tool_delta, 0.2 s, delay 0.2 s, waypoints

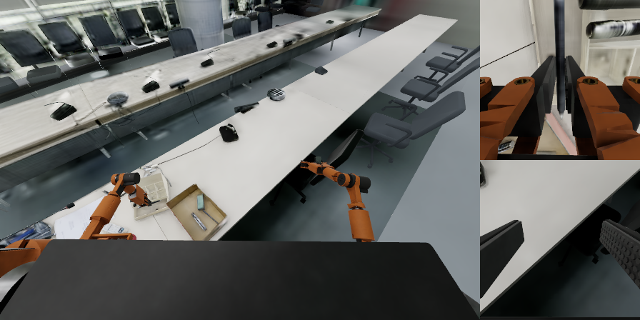R 399 746 564, 0 65 76, 100 3 -2, 73. L -561 947 395, -3 100 7, -36 -8 93, 9. Base. Camera 1043, 0 79 61, 100 0 0

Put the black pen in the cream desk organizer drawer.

R500499500 L501506561478501500491 B500500500
